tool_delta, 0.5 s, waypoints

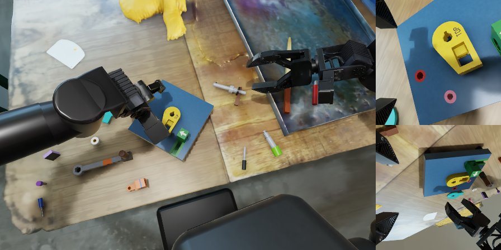R 186 540 335, -87 47 12, -39 -82 41, 77. L -138 613 290, -2 92 39, -82 21 -54, 103. Camera 709, 0 95 32, 100 0 0

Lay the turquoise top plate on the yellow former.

R500500500500500500501 L494545487512498527499
